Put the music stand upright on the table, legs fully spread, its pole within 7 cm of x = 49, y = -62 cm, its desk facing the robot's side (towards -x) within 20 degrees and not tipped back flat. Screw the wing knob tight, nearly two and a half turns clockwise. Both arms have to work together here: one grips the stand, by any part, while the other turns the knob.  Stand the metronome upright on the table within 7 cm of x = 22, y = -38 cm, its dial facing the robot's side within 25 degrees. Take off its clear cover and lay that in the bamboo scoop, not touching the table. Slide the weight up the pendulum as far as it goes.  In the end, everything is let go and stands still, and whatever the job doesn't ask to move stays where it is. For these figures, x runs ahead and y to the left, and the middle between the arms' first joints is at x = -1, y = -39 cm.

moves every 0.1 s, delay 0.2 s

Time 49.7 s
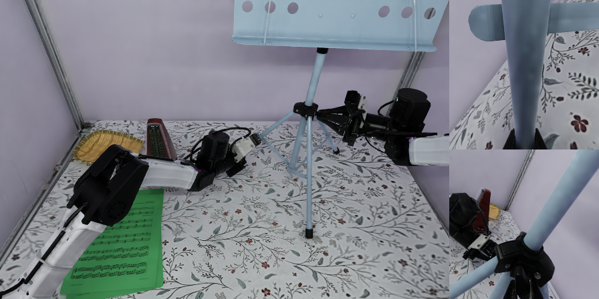C540 R563605408410502544541463584012 L519654433553532578554558439012

R501497501421501539500 L499502500
R501498501421502539500 L499502499
R502498502421502539500 L499502500
R502498502420503538500 L500502499
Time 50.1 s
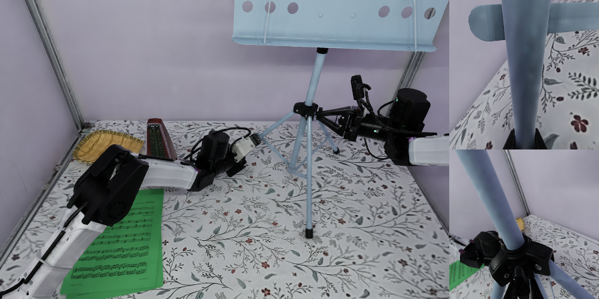C540 R563605408410502543540540582012 L519654433553532578554558439012

R502498503420503538500 L499502500
R503499503420503538500 L500502499
R503499503419503538500 L500502499
R503500503440503528500 L499502500
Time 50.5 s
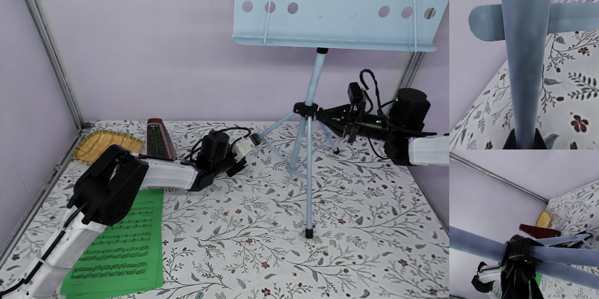C540 R563604408410501543516594531012 L519654433553532578554558439012

R503500503461503519500 L500502499
R503500502479503510500
R503500502489503505500 L499502499
R503501502494502503500 L499502500
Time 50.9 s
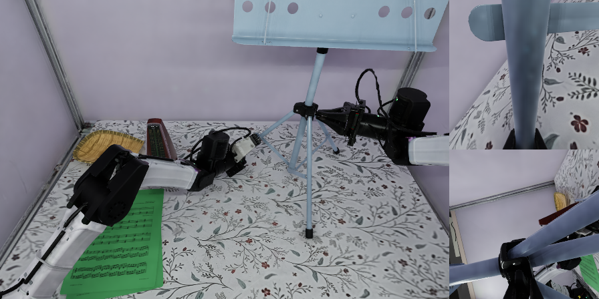C540 R563604408410501543492598480012 L519654433553532578554558439012

R502501501497502502500 L500502499
R502500500 L500502499
R502500500
L499502500
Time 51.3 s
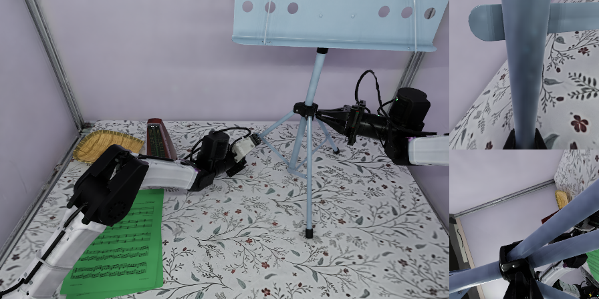C540 R563604408410501544487595472012 L519654433553532578554558439012

hold
L499502499
R501501498 L500502499
R501501498 L500502499
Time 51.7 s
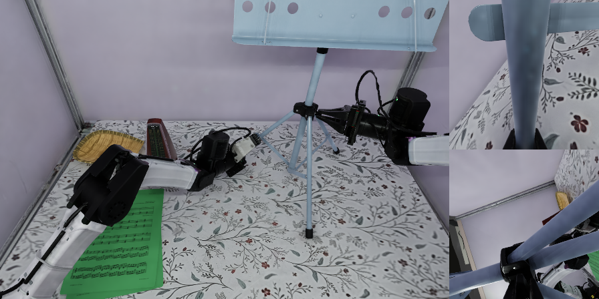C540 R563604409411501545487595471012 L519654433553532578554558439012

L499502500
L499502500
hold
L500502499
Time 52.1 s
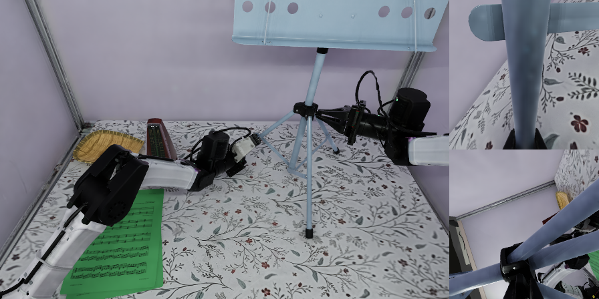C540 R563604409411501545486595471012 L519654433553532578554558439012

R506500496500499500540 L500502499
R511500494499499500540 L499502500
R513499493520499490534 L499502500
R514496492542499479509 L499502499
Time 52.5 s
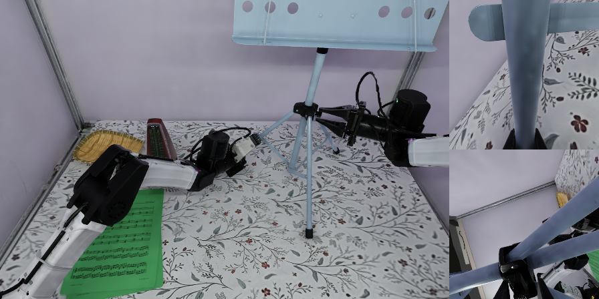C540 R564605408411501545486595471038 L519654433553532578554558439012

R513493492562499470506 L500502499
R510490491573498465500
R506488492579497462500 L499502500
R504488493581497461500
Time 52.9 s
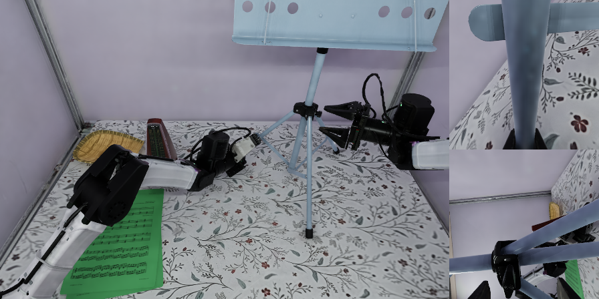C540 R567607408412502547502600500059 L519654433553532578554558439012

R503488494583498460500 L500502499
R502489495584498460500 L499502499
R501488496584498460500 L499502500
R499489497585498460500 L500502499
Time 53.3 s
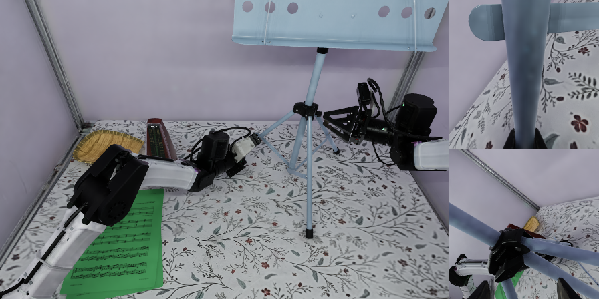C540 R568607407411502546534571562059 L519654433553532578554558439012

R496489498585498459500 L500502499
R493489500586498459500
R491489501586498459500
R491489503587499459500 L500502499
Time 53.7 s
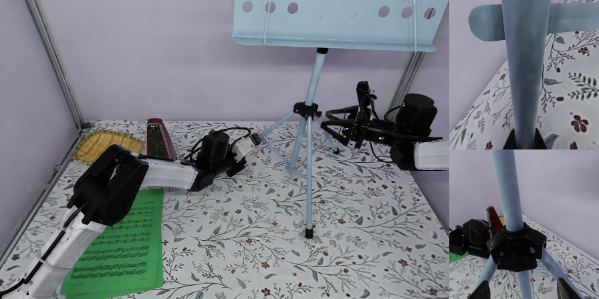C540 R567607407411502546546509588059 L519654433553532578554558439012

R488489504587498459500 L499502499
R486489506587498459500 L499502500
R490489506566499469500 L499502500
R493491506545500479500 L499502500
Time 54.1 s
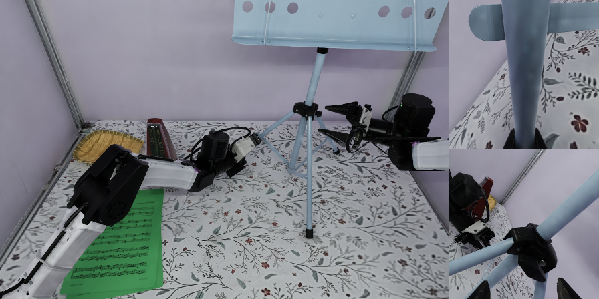C540 R566607406411502545530427562059 L519654433553532578554558439012

R496495506525500488500 L499502500
R497496505513500494500
R497496505507500497500
R497497505504500498500
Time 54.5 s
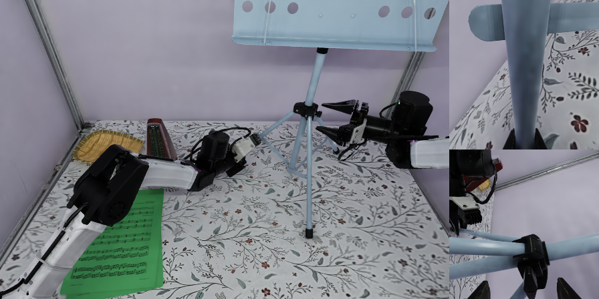C540 R564605406411501545512404526059 L519654433553532578554558439012

R497497504
R497496504
R497496504
R497496504
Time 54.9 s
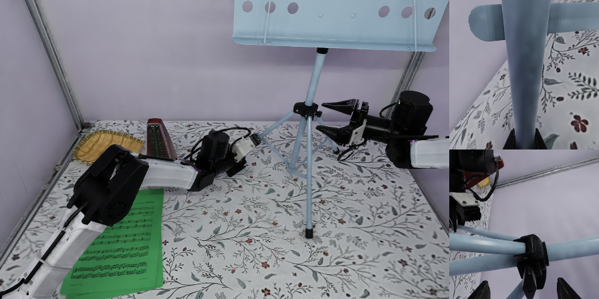C540 R564605407411501545509403521059 L519654433553532578554558439012

R497496504
R497496504
R497498504
R498501503
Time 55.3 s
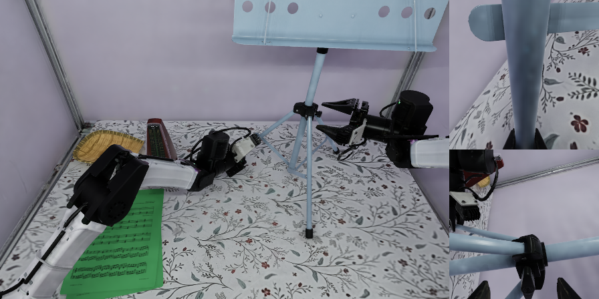C540 R564604407411501545509402519059 L519654433553532578554558439012

R499505502
R500506501
R500505501
R500505501
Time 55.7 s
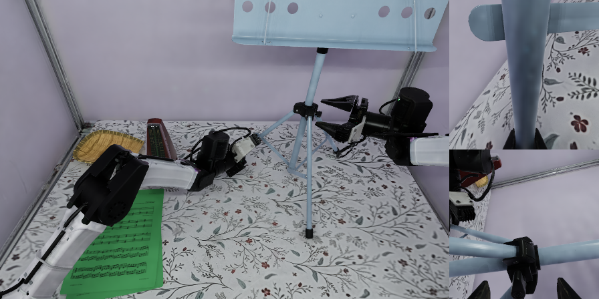C540 R563603407411500545509402518059 L519654433553532578554558439012

R500505501
R500505501
R500505501
R500505501
R500505501
R500504501
R500502500
hold
R500499500500500500460
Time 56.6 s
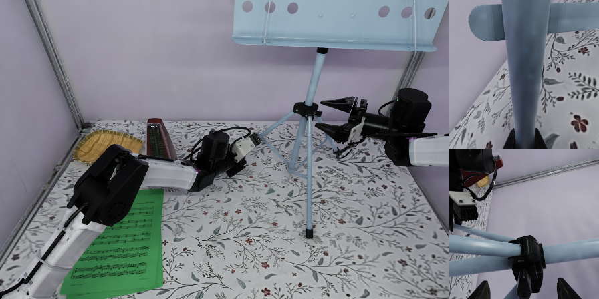C540 R563604408411501545509402519059 L519654433553532578554558439012

R500499500500500500460
R500499500500500500466
R500498500500500500491
R500498500501500500494
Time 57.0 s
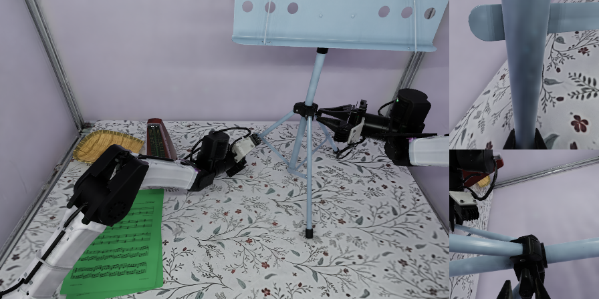C540 R563605408411501545509402520019 L519654433553532578554558439012

hold
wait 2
R500499499479500510500
R500499499459500521500
R500499499439500530500
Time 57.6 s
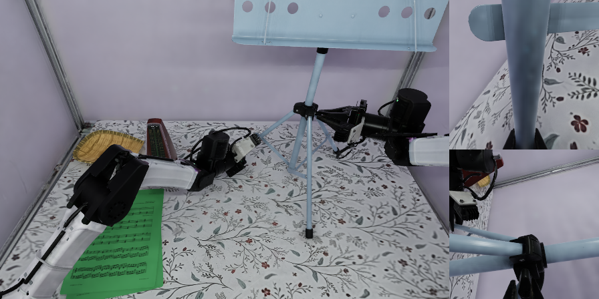C540 R563605408411501545508402520012 L519654433553532578554558439012

R500499499429500535500
R500500499424500537500
R500499499422500538500
R500499500420500539500
